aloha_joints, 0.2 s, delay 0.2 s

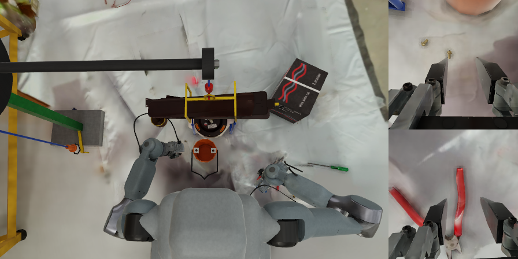R joints -62 25 -32 111 -53 -6 -53, 153 -289 86, 0 0 -100, 66 75 0, 40. L joints 74 -62 -16 -99 41 22 70, 291 170 98, 6 -33 -94, -99 -17 -1, 31. Camera 127 -7 1591, 19 7 -98, 1 -100 -6
[1.291, -1.075, -0.277, -1.736, 0.714, 0.378, 1.223, 0.31, -1.082, 0.435, -0.564, 1.940, -0.921, -0.108, -0.928, 0.39]

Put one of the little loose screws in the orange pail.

[1.253, -1.067, -0.261, -1.655, 0.681, 0.342, 1.190, 0.32, -1.082, 0.435, -0.564, 1.940, -0.921, -0.108, -0.928, 0.39]
